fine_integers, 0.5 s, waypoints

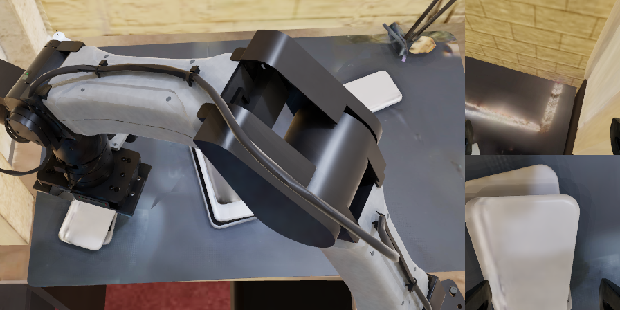R 278 45 29, -8 3 -100, -60 -80 2, 74. L 271 274 313, 83 -1 -56, 0 -100 2, 98. Camera -5 4 721, 37 -18 -91, -36 -93 4
27750,4505,2919,-29753,9850,1383,7433,27084,27430,31299,27549,233,14717,9815

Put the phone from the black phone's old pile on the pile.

28553,5082,2417,-29729,9843,1128,7380,27084,27429,31307,27540,223,14736,9820
